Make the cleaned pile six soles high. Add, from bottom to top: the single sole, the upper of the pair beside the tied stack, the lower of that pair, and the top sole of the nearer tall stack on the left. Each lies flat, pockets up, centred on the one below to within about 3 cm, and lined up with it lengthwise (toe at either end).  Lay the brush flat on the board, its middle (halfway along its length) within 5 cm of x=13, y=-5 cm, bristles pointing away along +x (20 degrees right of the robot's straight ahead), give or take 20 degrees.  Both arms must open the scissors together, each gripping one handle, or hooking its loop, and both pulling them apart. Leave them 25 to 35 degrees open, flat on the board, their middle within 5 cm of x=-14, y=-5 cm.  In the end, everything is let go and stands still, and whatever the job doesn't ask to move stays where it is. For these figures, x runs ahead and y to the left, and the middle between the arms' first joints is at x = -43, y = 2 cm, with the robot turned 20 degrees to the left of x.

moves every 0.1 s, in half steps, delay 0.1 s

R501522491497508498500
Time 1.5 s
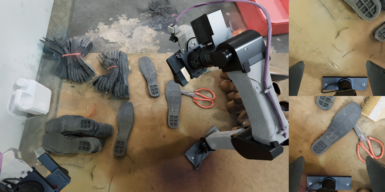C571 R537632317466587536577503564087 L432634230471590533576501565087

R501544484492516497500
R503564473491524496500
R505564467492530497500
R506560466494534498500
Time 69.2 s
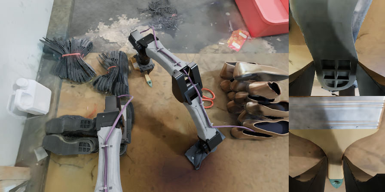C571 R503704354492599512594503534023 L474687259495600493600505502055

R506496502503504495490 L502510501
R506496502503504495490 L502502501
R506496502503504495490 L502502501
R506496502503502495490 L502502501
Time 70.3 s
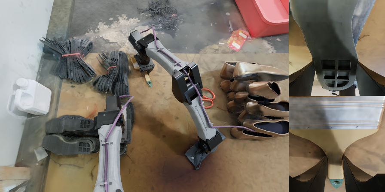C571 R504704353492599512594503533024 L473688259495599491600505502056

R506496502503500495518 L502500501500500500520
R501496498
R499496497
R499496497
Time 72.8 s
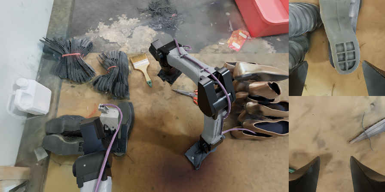C571 R535694334532594511569485429043 L469669262504589545600501491077

R561466483524554497500 L496490492
R563468481522554495500 L496490492
R564470480522554495500 L496490495
R563472481522554495500 L498490496
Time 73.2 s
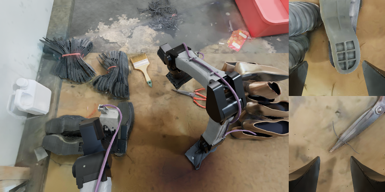C571 R545693329538592507547487412043 L469669262504589545600500491077

R562474479520554494505 L498490496
R558478481520552494505 L498490496
R542480491517538497500 L498490496
R536484493517534497500 L498490496
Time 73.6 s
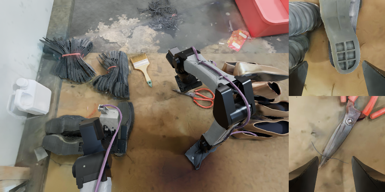C571 R553693324543590501522490403047 L469669262504589545600500491077

R533486493517532497500 L497490498
R534486491516530498500 L498494499
R528484497516524498500
R524486499516520498500
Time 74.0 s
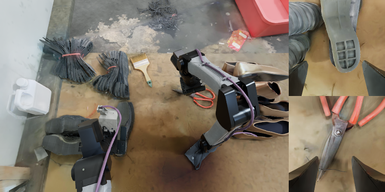C571 R558694321545589496506492400047 L469668261503588547600501491077

R521486502513516499500
R519488503513516499500
R518488505514516500500
R517488504516516498500
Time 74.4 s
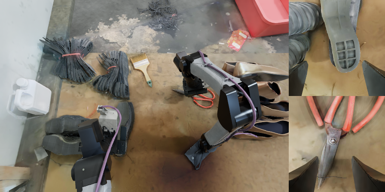C571 R561695319546589493497493400047 L469668261503588547600501491077

R516486505514514500500
R511484509514510500500
R508484513513506499500
R504482512512502500500
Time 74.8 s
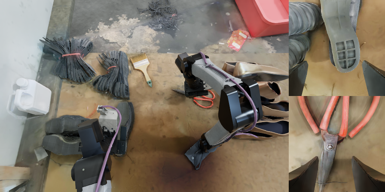C571 R563696318546588491491494401047 L469668261503588547600501491077

R504482512512500500500
R504482512512500500500
R505482511512500500500
R505482511512500500500
R505482511512500500500
R504480512512500500500
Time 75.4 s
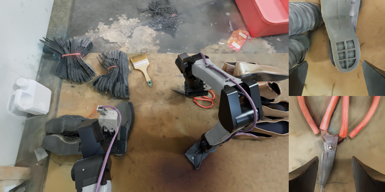C571 R563696318546588491491495401047 L469668261503588547600501491077

R504480512512500500500
R504480512512500500500
R504480512511500502500
R504480512511500502500
R504480512511500502500
R502480511511500502500
R502480511512500500500
R501484510509500501500
R502488508507500500500
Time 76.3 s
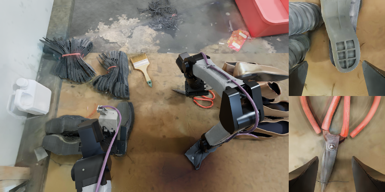C571 R563695319546589493490497401047 L469668261503588547600501491077

R502488508507500500500
R502488508507500500500
R502488508507500500500
R502490508507500500500
R502488508507500500500
R503490507
R501492506
R501492506
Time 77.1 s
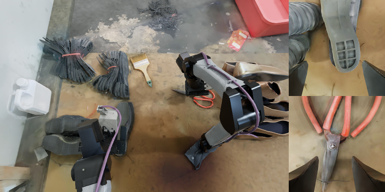C571 R563695319546589494490498401047 L469668261503588547600501491077

R506506506
R508518505
R511524502
R510518499
R508516498
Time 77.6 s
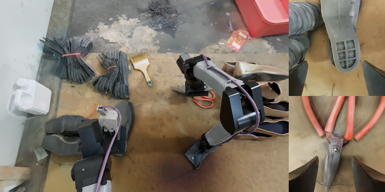C571 R564697320545589495489500401047 L469668261503588547600501491077

R506518499
R504520498
R504522498
R505524496
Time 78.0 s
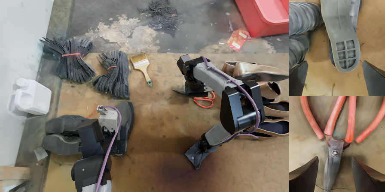C571 R564699320545589496489501401047 L469668261503588547600501491077

R505524496495500497500
R506520494495500497500
R505516496495500497500
R505512496
